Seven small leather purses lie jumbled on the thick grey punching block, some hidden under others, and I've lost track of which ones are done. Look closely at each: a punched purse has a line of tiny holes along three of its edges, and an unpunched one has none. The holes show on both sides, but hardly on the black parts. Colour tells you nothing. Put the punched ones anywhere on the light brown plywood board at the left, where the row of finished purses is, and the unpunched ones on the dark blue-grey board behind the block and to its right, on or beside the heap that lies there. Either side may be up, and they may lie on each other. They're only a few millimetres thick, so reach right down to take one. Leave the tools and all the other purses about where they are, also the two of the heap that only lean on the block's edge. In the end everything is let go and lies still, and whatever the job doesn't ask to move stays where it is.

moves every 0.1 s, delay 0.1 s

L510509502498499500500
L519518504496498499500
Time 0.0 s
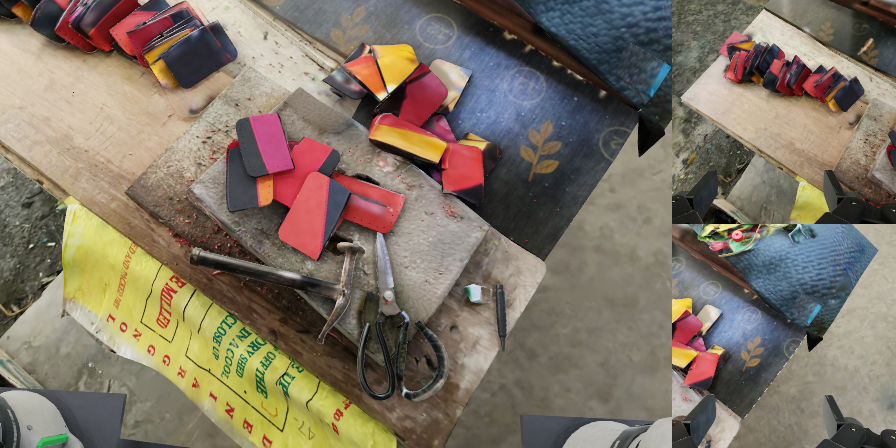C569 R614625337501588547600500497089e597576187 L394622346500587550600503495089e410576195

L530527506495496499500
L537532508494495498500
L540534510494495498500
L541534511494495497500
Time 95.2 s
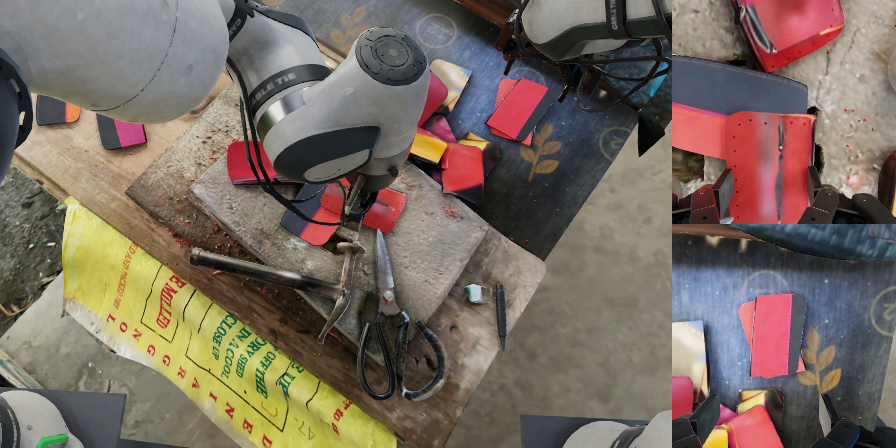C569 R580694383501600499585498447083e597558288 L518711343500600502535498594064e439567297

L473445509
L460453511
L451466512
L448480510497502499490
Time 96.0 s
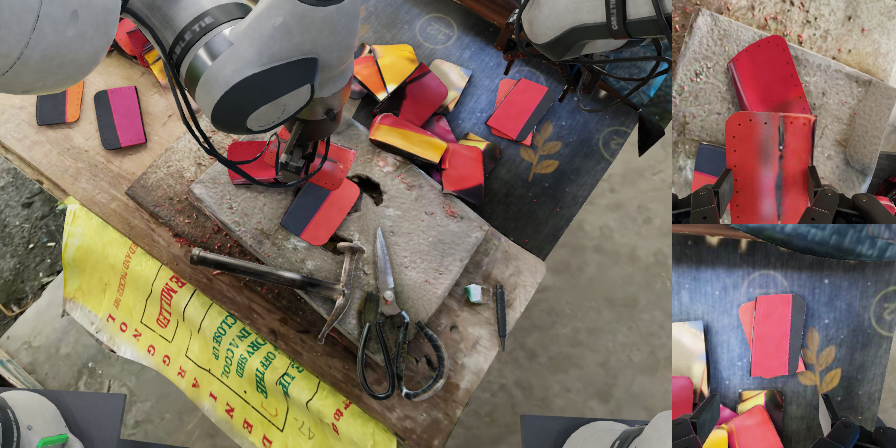C569 R580694383501600499585498447083e597558288 L494698353497600502534499594064e427558289

L456496513499502497490
L457496514499502497490
L457496514500502496490
L458496514500502496490
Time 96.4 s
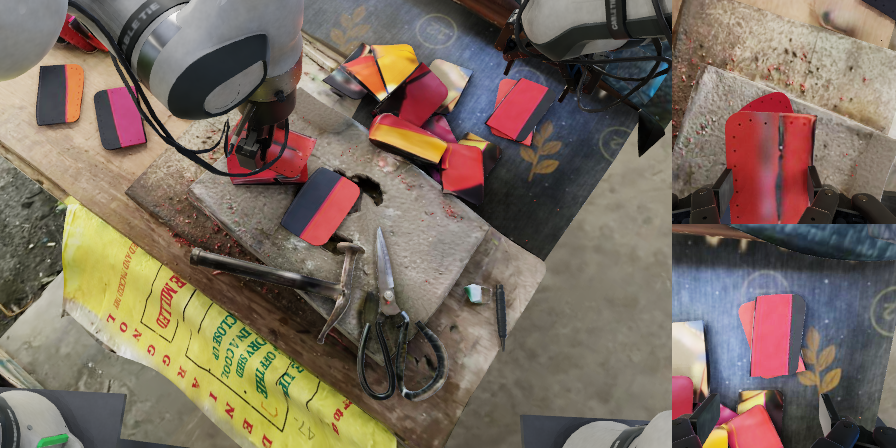C569 R580694383501600499585498447083e597558288 L480698359497600500534501594064e422557288

L458496515500502496490
L458496515500502497490
L458496516500502497490
L459497516500502497490
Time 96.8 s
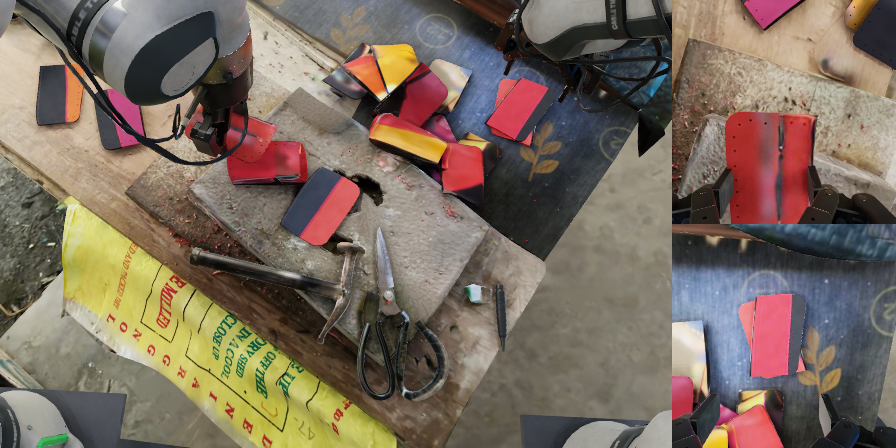C569 R580694383501600499585498447083e597558288 L466698364497600500534502594064e419556288

L459497516501502496490
L460497516501502496490
L459497516501502496490
L459497516501502496490
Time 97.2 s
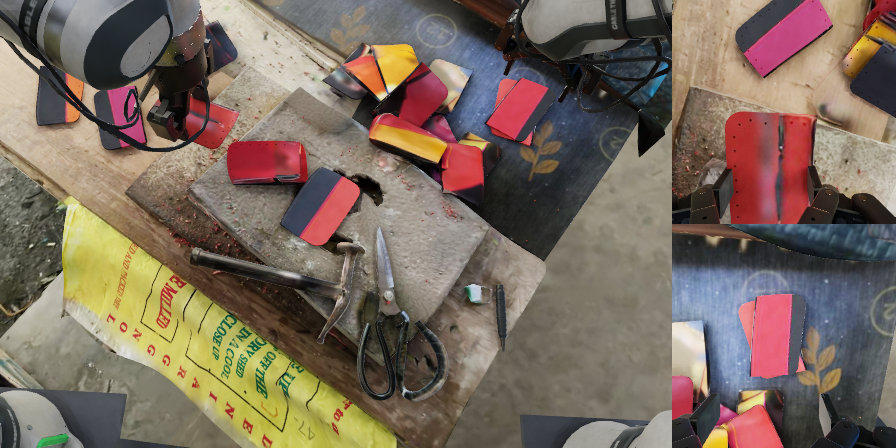C569 R580694383501600499585498447083e597558288 L452698369497600499533502594064e415555288

L459497517501502497490
L460497517501502497490
L461500517501502497490
L461502518501502496490
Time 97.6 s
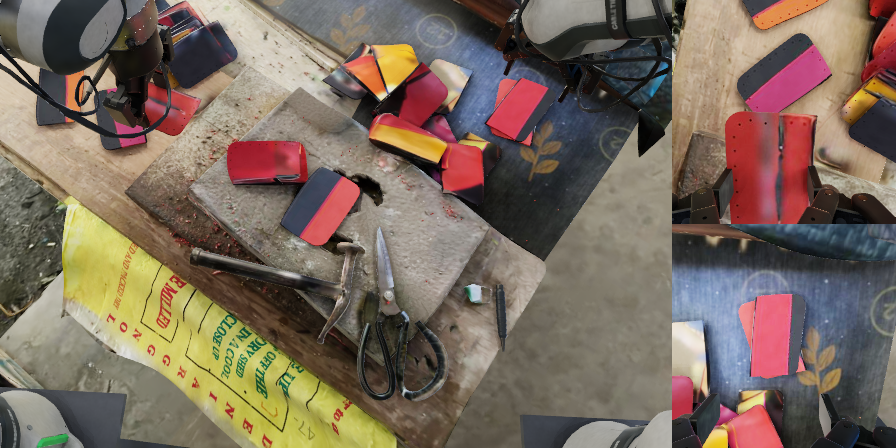C569 R580694383501600499585498447083e597558288 L437698374497600499533502594064e412555289

L462505520500502496490
L466516519500502496490
L472527519500502497490
L478535519501502497490
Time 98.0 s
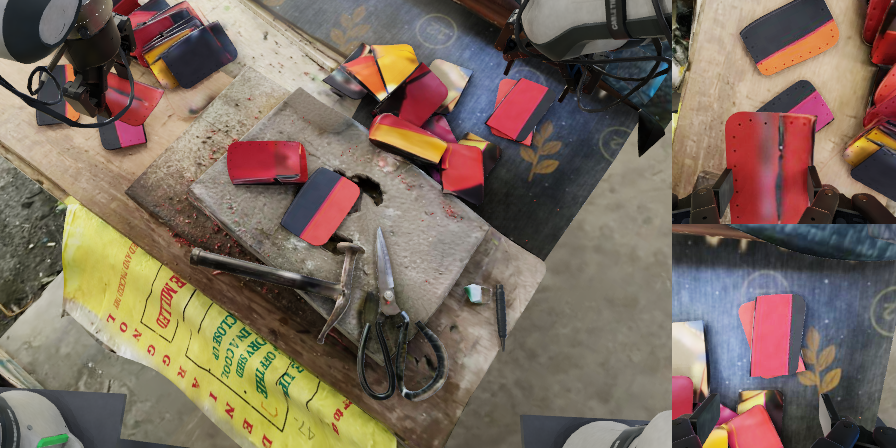C569 R580694383501600499585498447083e597558288 L424700377497600499533502594064e409556291

L488530517501502497490
L494531515501503497490
L498529513501503497490
L499527512501503498490
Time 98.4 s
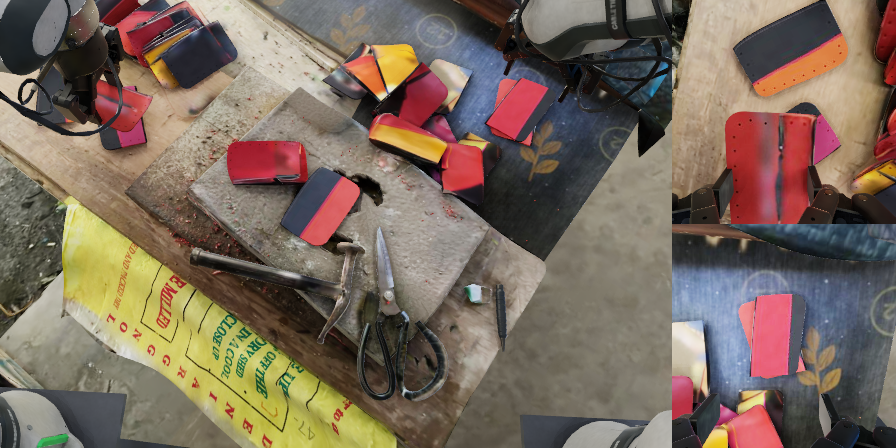C569 R580694383501600499585498447083e597558288 L421709379498600499533501594064e408559298

L499524511501502498490
L500521511501502498490
L500518511501503498490
L501516511501503499490
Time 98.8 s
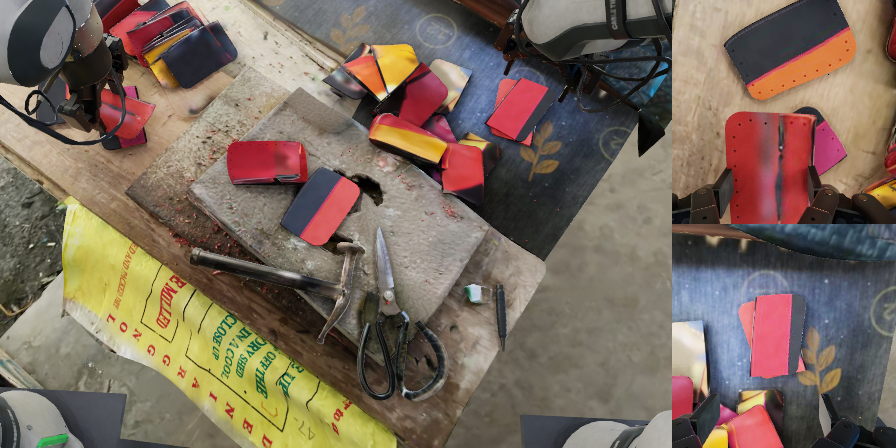C569 R580694383501600499585498447083e597558288 L420715379499600499533502594064e408562302

L501515510501503499490
L501511510501503499490
L501511510501503499490
L501511510501503499490
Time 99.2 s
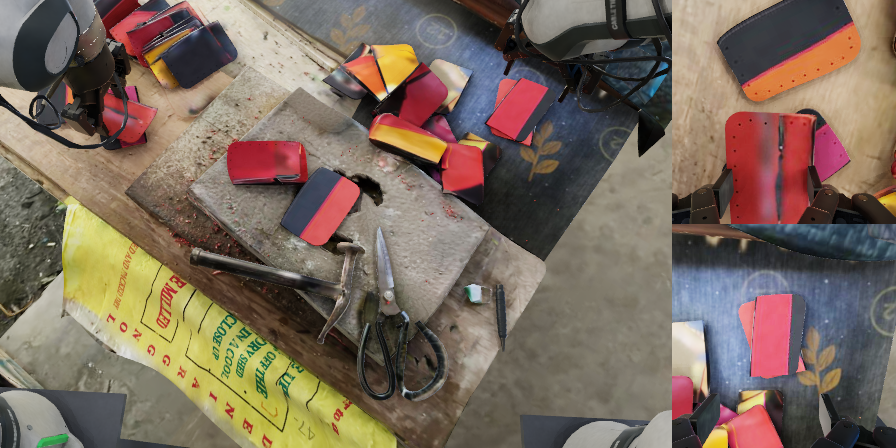C569 R580694383501600499585498447083e597558288 L420717379499600498533502594064e408564304

L501511509502503499490
L501510509502503499490
L501508508501503499490
L501506508501503499490
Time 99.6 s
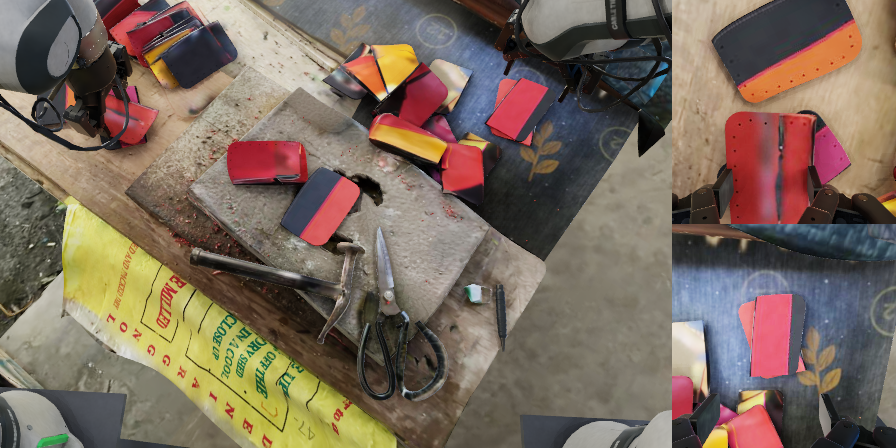C569 R580694383501600499585498447083e597558288 L420719380499600498533502594064e408565305

L501504508501503499490
L501504508501503499490
L501504508501503499490
L501504507
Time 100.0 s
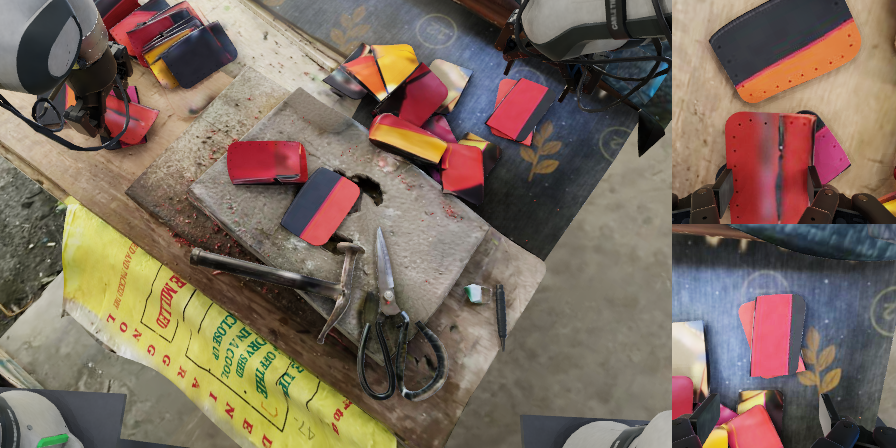C569 R580694383501600499585498447083e597558288 L420719380499600499534501594064e408565306

L500504505
L500502503
hold
hold
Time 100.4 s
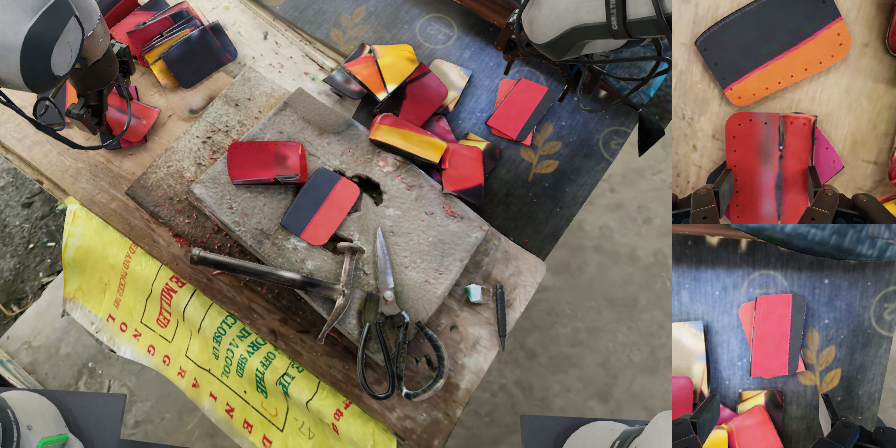C569 R580694383501600499585498447083e597558288 L420721382500600499536501593064e408566307

hold
hold
L501499498
L501499498
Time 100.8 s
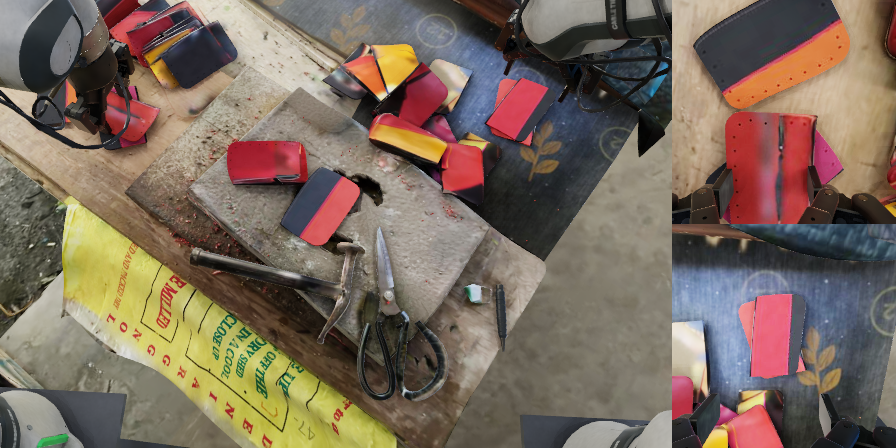C569 R580694383501600499585498447083e597558288 L420720382500600499536501593064e408566308

L501499498
L501499498
L502499498
L502499498
L501499498
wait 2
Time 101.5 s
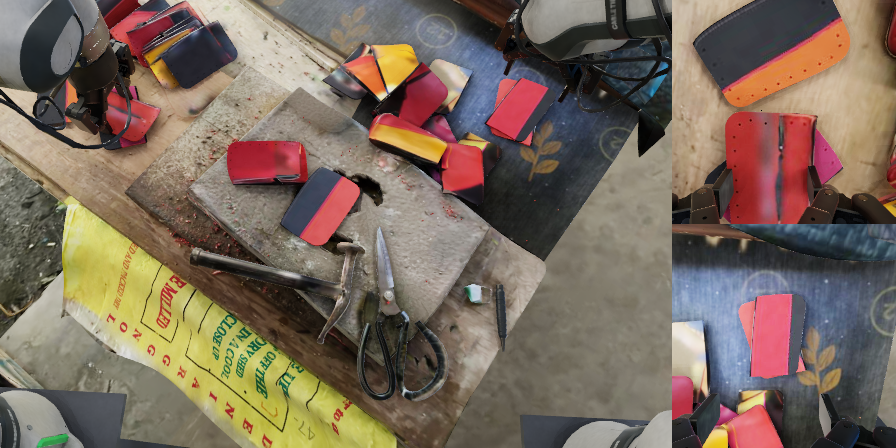C569 R580694383501600499585498447083e597558288 L420721382500600499535501594064e408566307

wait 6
R490500493 L500498500501500500517
R479499485 L500499500501500500517
R467499477 L500487500500500500517
R460499470501499500500 L500475500500500500509
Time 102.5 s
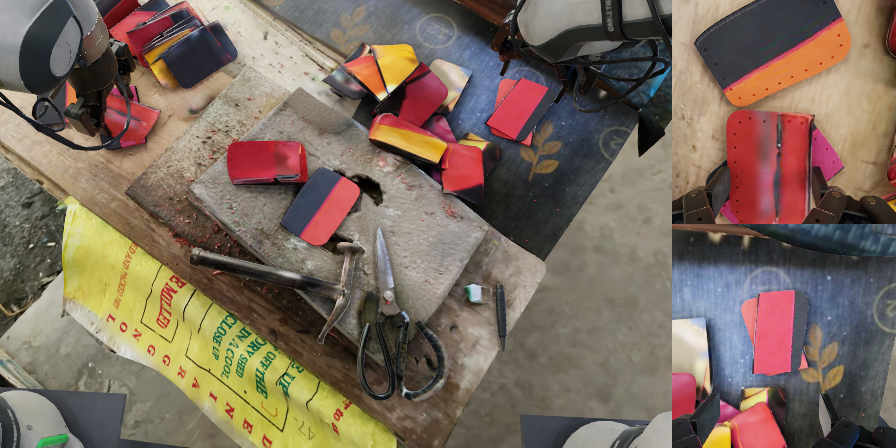C569 R576694381501600498585498447083e596558287 L420720382500600500535500594081e408565306

R459499467 L500466499
R461499466 L499460496
R462499467502499501500 L499458494
R463499469 L498459494
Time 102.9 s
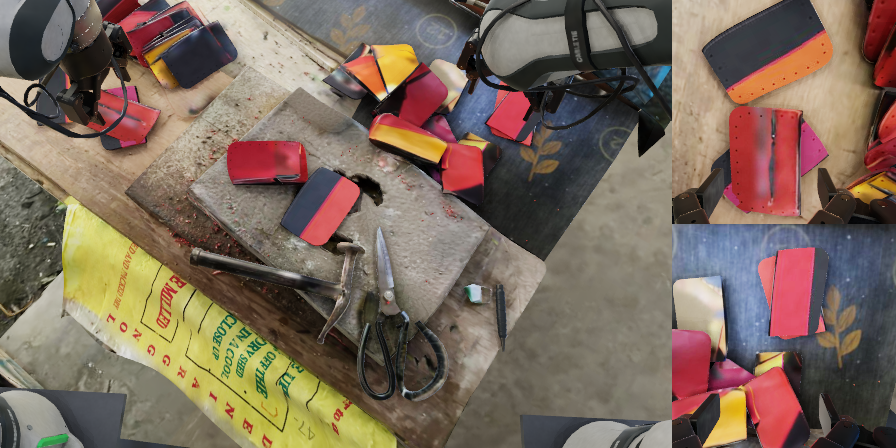C569 R563694372503600497585496448083e592556283 L421710383501600502535498594080e408561300

R462500470502500502500 L498459494
R460500470502500503500 L499460494
R460500470502500503500 L499461494
R459500470502500503500 L499473494
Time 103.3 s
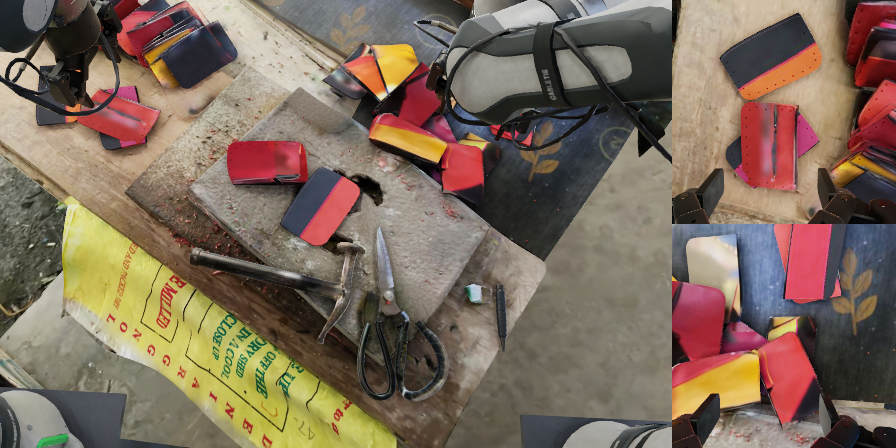C569 R552694363503600498586496450083e589555279 L421698383501600502535498593080e408557292

R458500469502500503500 L499484494
R459500470502501503500 L499495495
R458500470502501503505 L499500495
R458501470502501504505 L499502497
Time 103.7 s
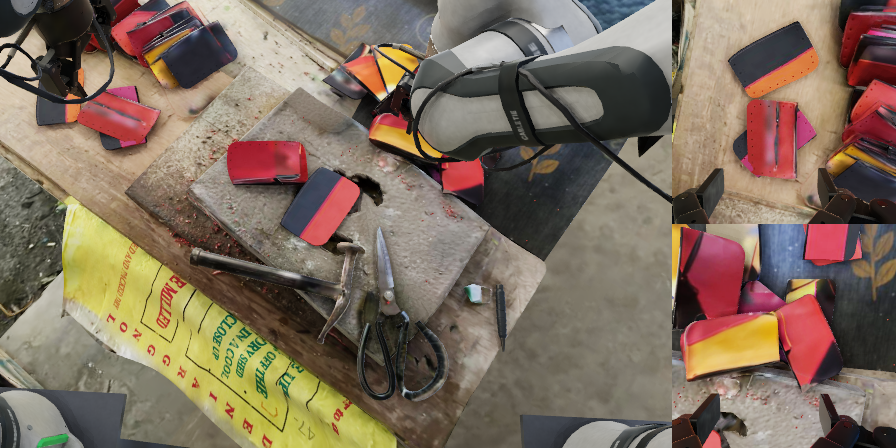C569 R540693355503600498587496450084e587554276 L421694382501600502536498593080e408555288

R459501470502500504500 L499501498
R459503470502500504500
R459504470501501503500
R460505471501501503500 L501499502
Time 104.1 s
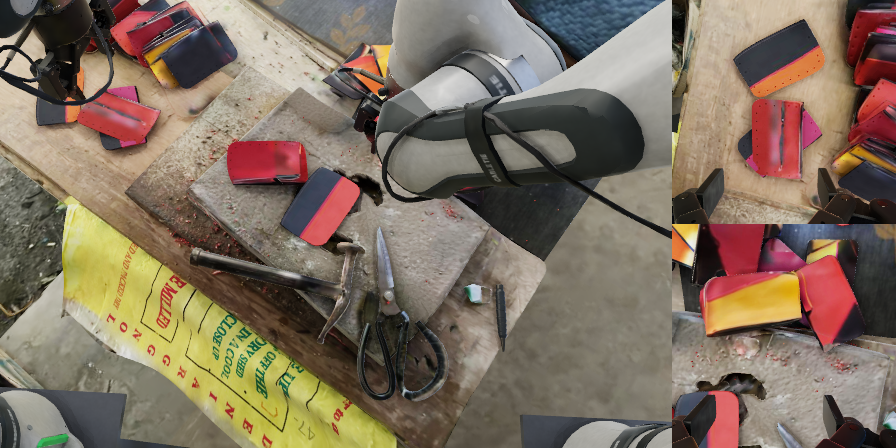C569 R528694347503600499587497451088e584553274 L420694381500600500535500594080e408555288

R471504479501501503500 L501499503
R475507483501500503500 L501500503
R479509486501500503500 L500500502
R479510487501500503500
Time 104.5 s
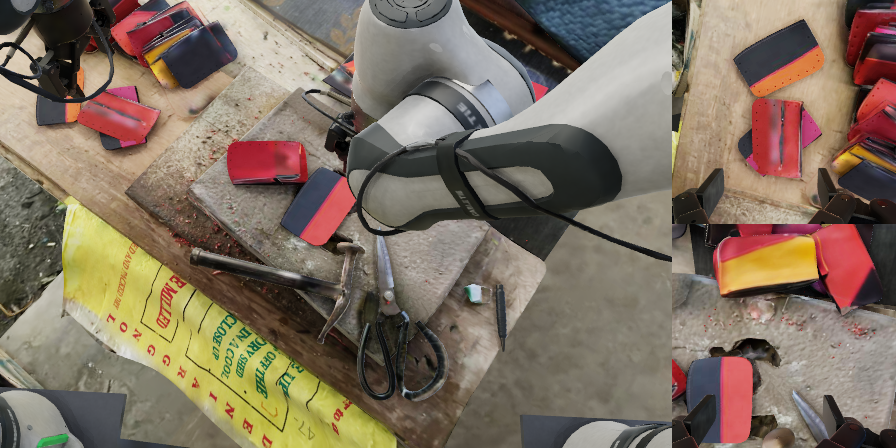C569 R521694340502600499587497451088e582553273 L420693382500600500536500593080e408555288

R480510489
R482511491 L500502501
R484511493 L500502501
R485511494 L500502501
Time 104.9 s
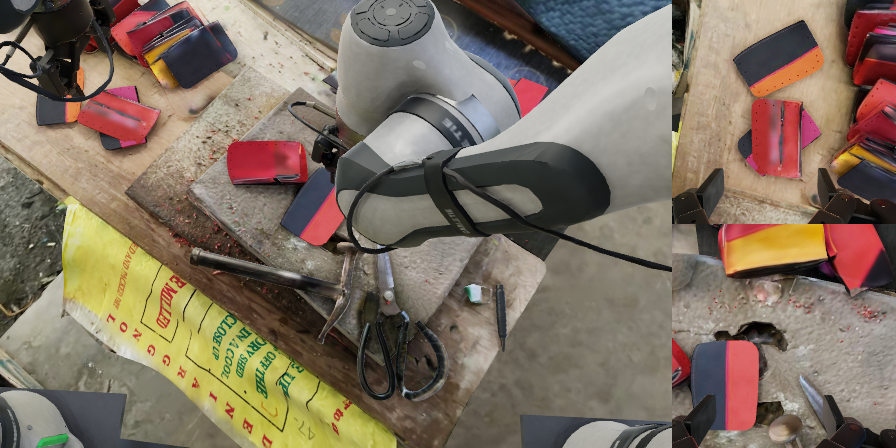C569 R517695337502600499587498451088e581554273 L420693382500600500536500593080e408555288

R485510494
R487509496
R487509496
R487509497
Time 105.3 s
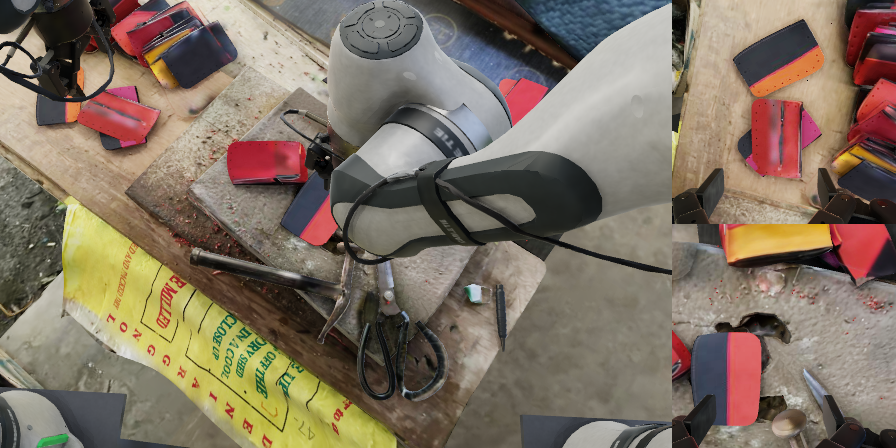C569 R515696336502600499587498451088e580554274 L420694382500600500536500593080e408555289

R488508497
R488508498
R489507499
R490506500
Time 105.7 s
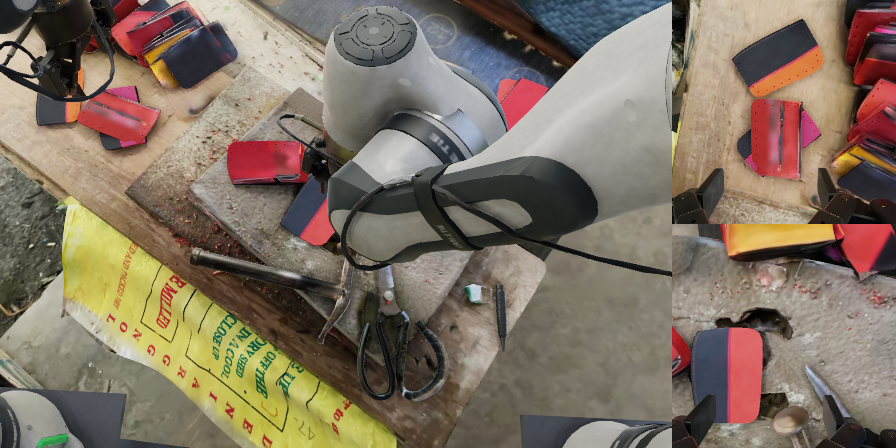C569 R514697335502600500587498451088e580554274 L420694382500600500536500593080e408555289

R491505500
R491505500
R493505500
R495504500
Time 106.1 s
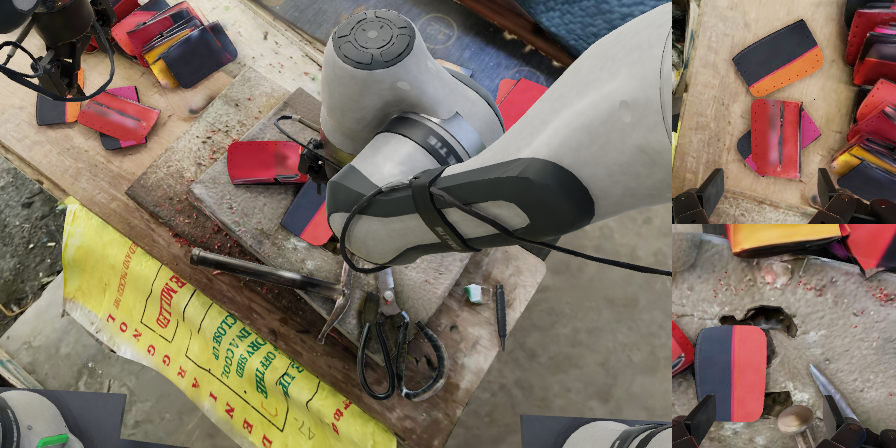C569 R513698335501600500587499451088e580555275 L420694382500600500536500593080e408555289

R498502501
hold
hold
R500498501
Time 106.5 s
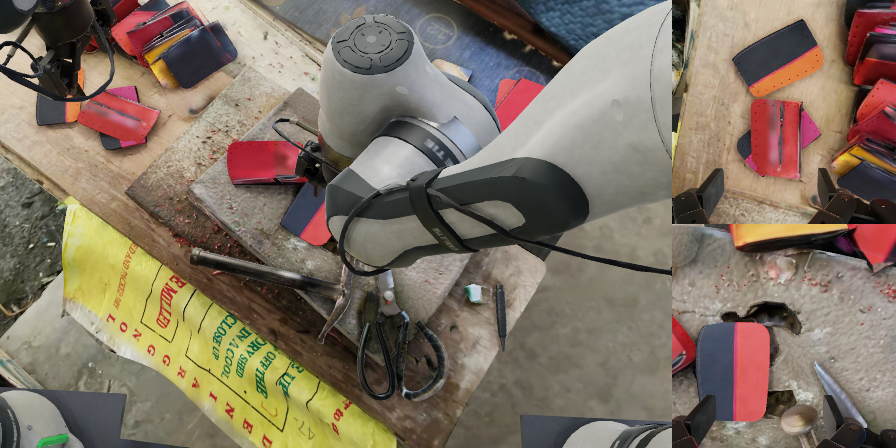C569 R512699335500600500587500451088e579555277 L420694382500600500536500593080e408555289

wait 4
R493505503
R485510506500502499500
R477515508
R472520509499503499500
R478518507
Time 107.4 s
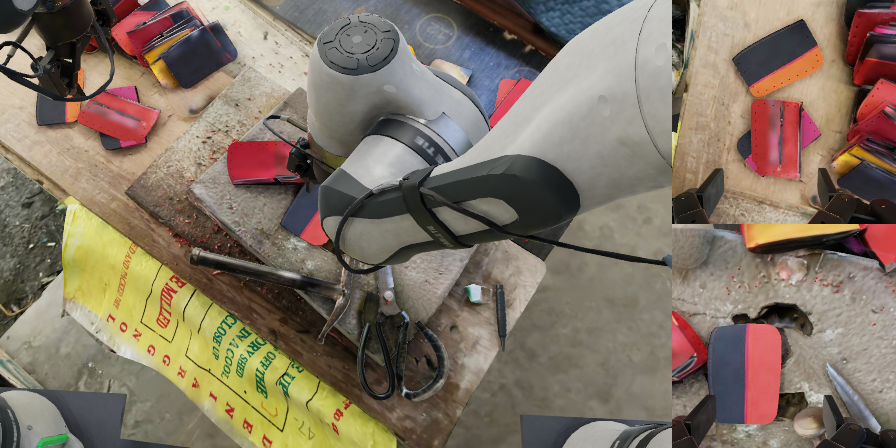C569 R507701337500600501586501450088e578557280 L420694382500600500536500593080e408555289

R484521506
R489522506
R492522506499501499500
R494517505
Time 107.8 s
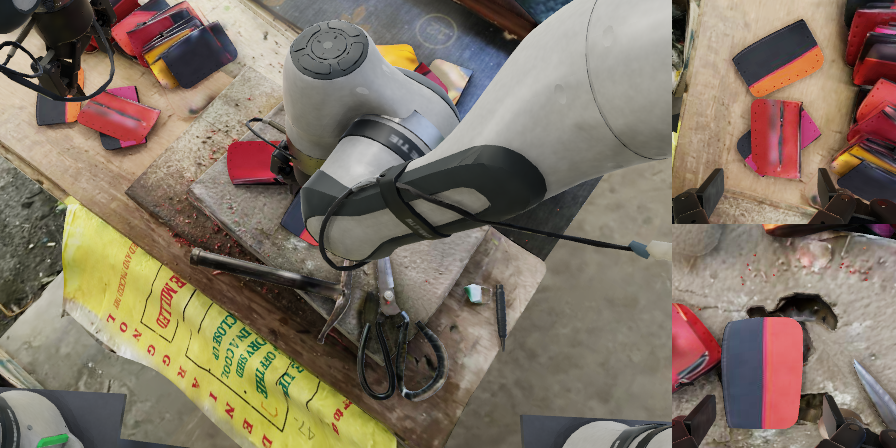C569 R503706338501600500586499448088e575561286 L420694382500600500536500593080e408555289

R495515504
R497514504
R498513503
R499514502
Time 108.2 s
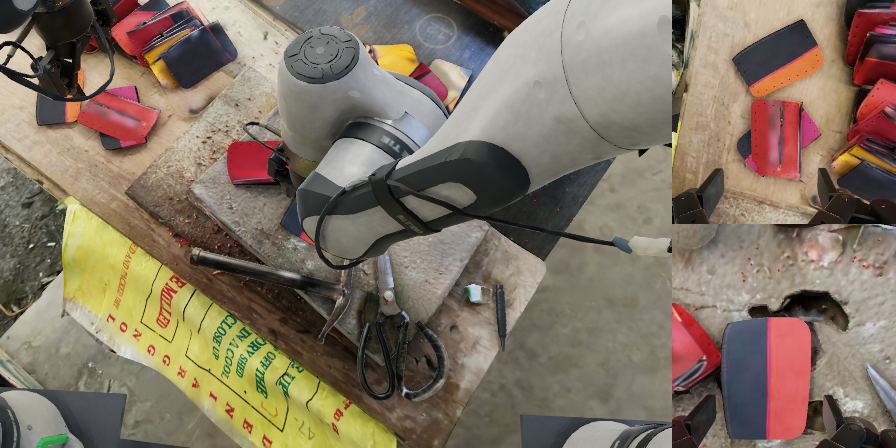C569 R502709338501600499585499448088e573563289 L420694382500600500536500593080e408555289

R499514502
R499514502
R499512503
R499508503
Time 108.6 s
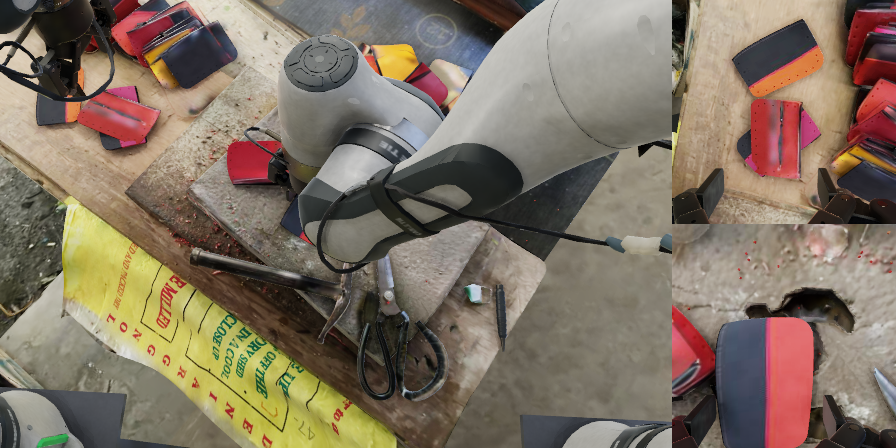C569 R502712338501600499585499448088e572565290 L420694382500600500536500593080e408555289

R500506503
R500504503
R500503502
R500503502
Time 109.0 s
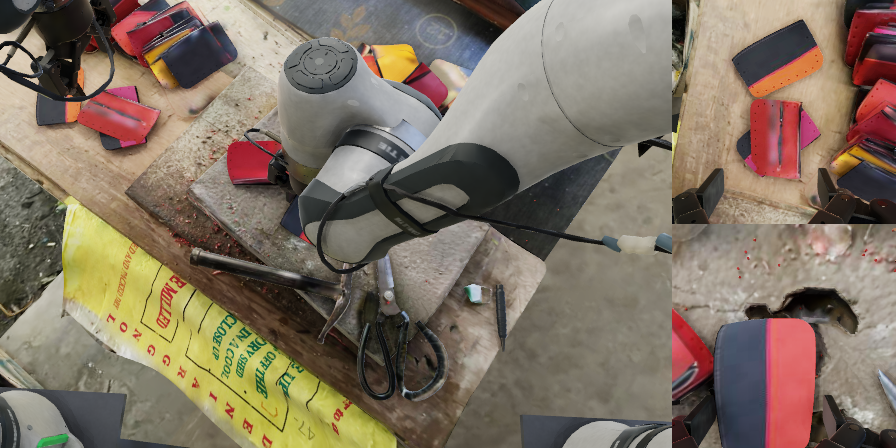C569 R502713338501600499585499448088e571565291 L420694382500600500535500593080e408555289

R500503501
R500502501
hold
hold
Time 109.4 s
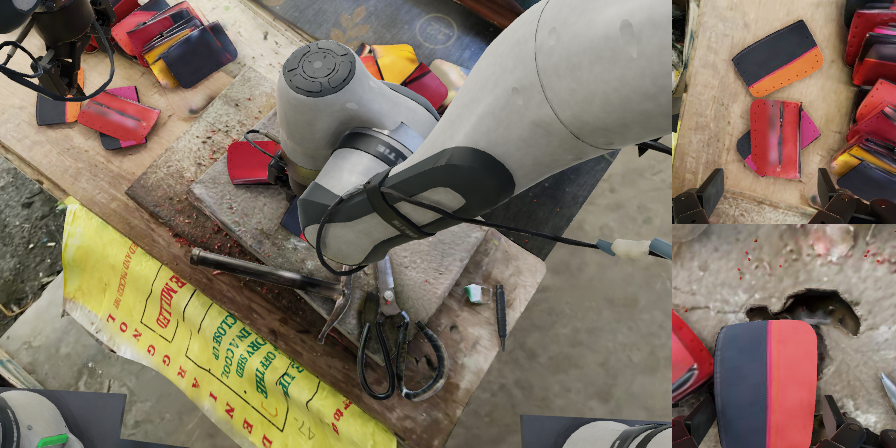C569 R502714339501600500585499448088e571566291 L420694382500600500535500594080e408555289

hold
hold
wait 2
R500500500500500500489
R500500500500500500489
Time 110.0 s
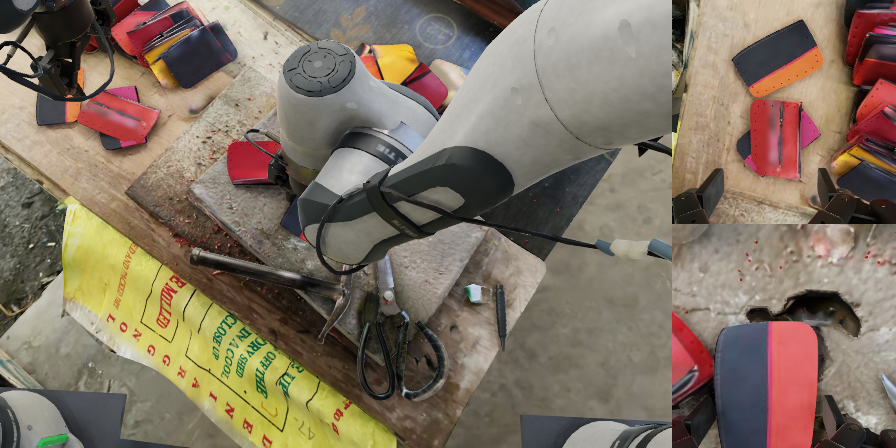C569 R502714339501600500585499448087e571566291 L420694382500600500535500594080e408555289

R500499500500500500485
R502500498499500499494
R502500498499500499486
R503498496499500499490
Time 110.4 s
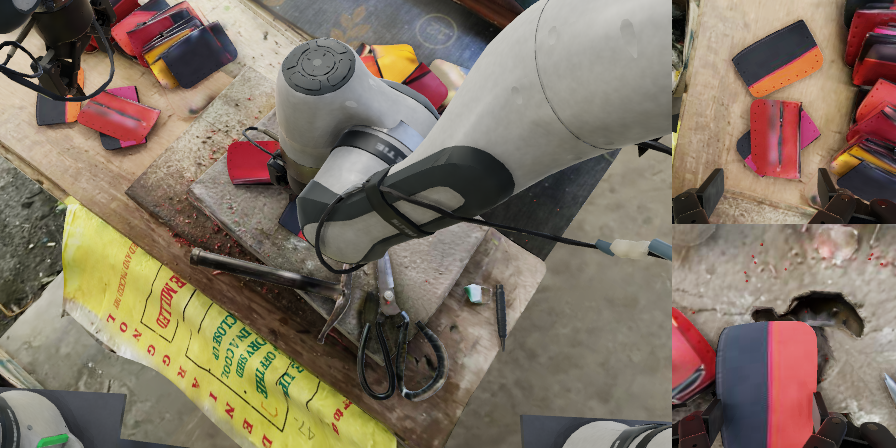C569 R501713339500600500585500448072e571565291 L420694382500600500535500594080e408555289

R503498497499500499481
R503498497499500499481
R503498497499500499481
R503498497
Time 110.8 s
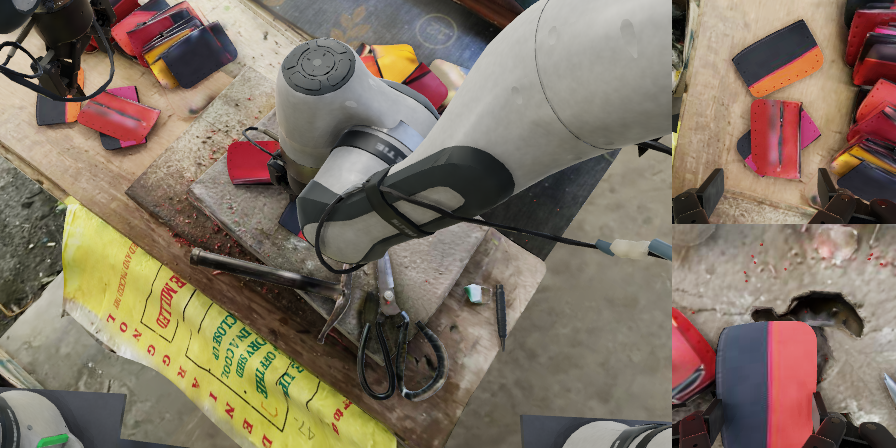C569 R501713339500600500585500448071e571565290 L420694382500600500535500594080e408555289

R503498497
R503498497
R503498497
R503498497
R503498497
R503498497
R503498497
R503498497
R503498497
R503498497
R503498497
R503498497
R503498497
R503485497
R504471497
R515454504
R526440509
R538447515
R546460516
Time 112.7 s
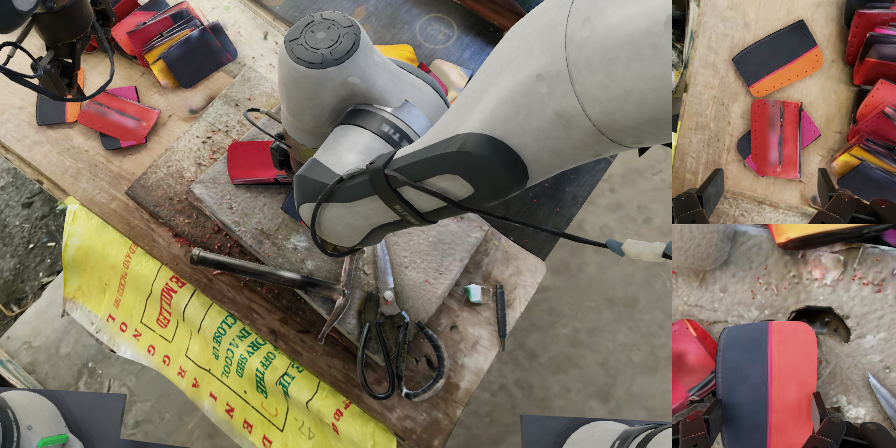C569 R505702344501600501585500447071e575561286 L420694382500600500535500594080e408555289

R550476514
R550488512
R549494512497499501490
R548496513497499501490
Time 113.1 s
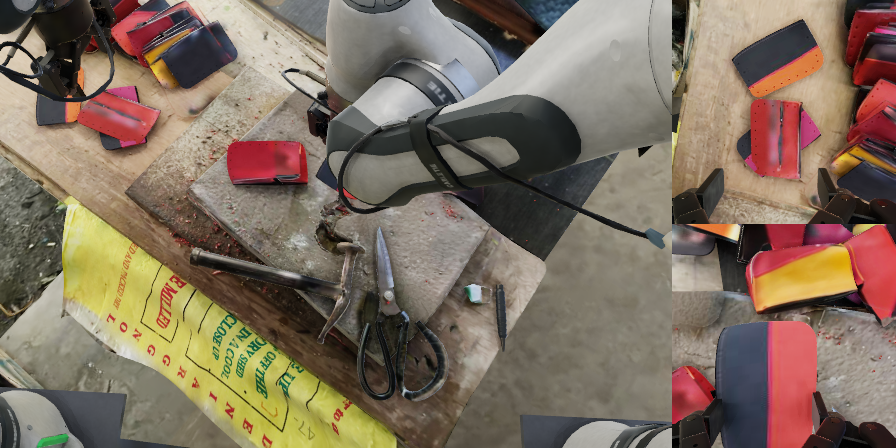C569 R518697352502600501585499447071e580558282 L420694382500600500535500594080e408555289

R534495507
R533494508
R534494510
R540494513
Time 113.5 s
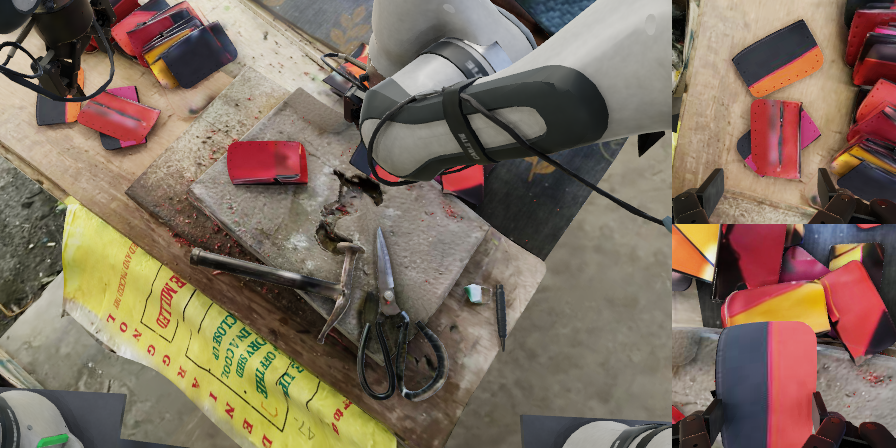C569 R528698357502600500585498447071e583557283 L420694382500600500535500594080e408555289

R532494509
R533494510
R534494511
R539494514
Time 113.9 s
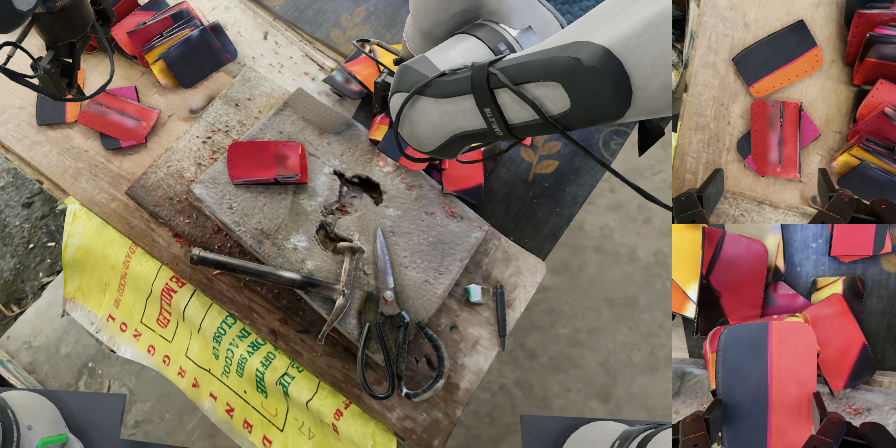C569 R538698363502600500585498447071e586557284 L420694382500600500535500594080e408555289

R530494510
R530494511
R531494513
R535494518
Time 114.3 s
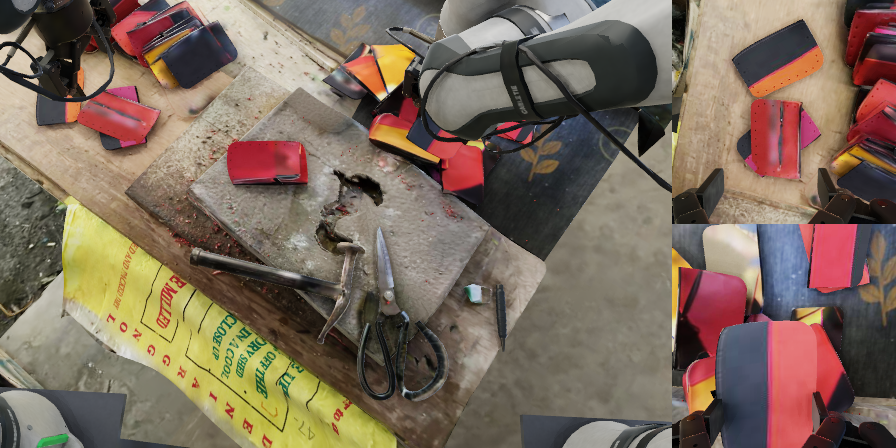C569 R549698368503600500585497447071e588557285 L420694382500600500535500593080e408555289

R527494514
R528495516499499503490
R529497517499499503490
R533498520498499503490
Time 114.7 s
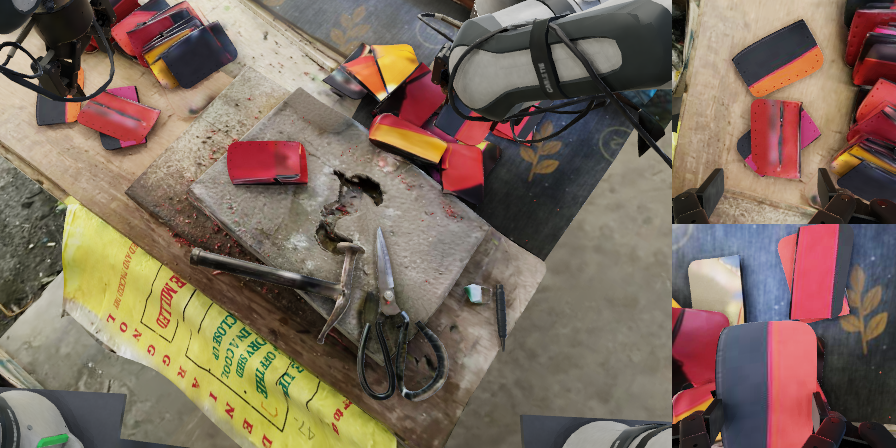C569 R559697373503600501585498447071e591558286 L420694382500600500535500593080e408555289

R525499515498499503490
R526502516498498503490
R528503518498498502490
R533504521498498502490
